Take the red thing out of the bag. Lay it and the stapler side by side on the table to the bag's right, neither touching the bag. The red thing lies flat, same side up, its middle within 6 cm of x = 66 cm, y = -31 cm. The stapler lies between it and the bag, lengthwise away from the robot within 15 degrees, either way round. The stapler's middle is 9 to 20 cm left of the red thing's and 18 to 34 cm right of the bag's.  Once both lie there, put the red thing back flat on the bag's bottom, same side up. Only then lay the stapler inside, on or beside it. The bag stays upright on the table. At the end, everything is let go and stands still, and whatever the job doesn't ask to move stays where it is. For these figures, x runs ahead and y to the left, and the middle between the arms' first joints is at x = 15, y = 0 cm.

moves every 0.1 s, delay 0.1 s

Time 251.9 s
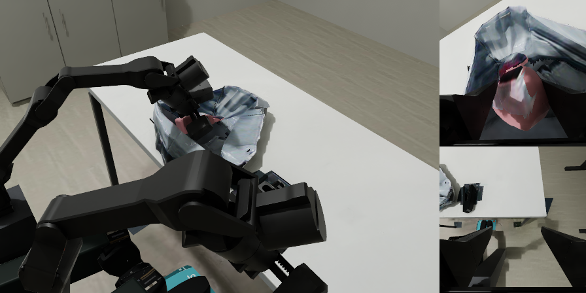C539 R519626336542585533559502419086 L485665482540578548542531415073

L503505501499498499513
L504505501499498499506
L504504500
L502505501500499499500
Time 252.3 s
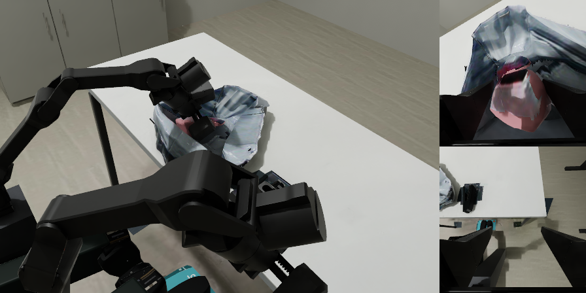C539 R519626336542585533559502419086 L487666483540578548545530416086

L502506501
L502506501499499500500
L501505500
L502504499500499500500
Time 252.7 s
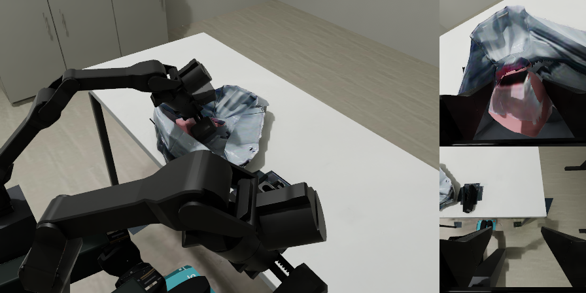C539 R519626336542585533559502419086 L488667483541577549546529416086

L503504498500499499500
L503505497
L502506498499499500500
L503505497499499499500
